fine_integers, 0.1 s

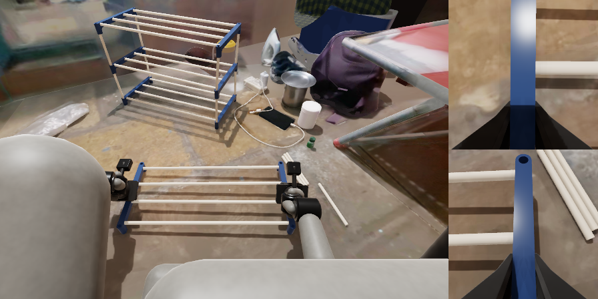R 531 -172 58, 73 -3 -68, -4 -100 0, 19. L 524 398 35, 45 -3 -89, -1 -100 2, 19. Base. Camera 65 60 747, 69 -1 -72, 0 -100 1
53073,-17231,5774,28592,-618,12535,1927,52391,39787,3516,30332,-71,7143,1915,0,0,0

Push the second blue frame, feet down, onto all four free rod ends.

53123,-17241,4994,28706,-660,12596,0,52400,39778,3461,30450,-135,7177,0,-1,-10,2
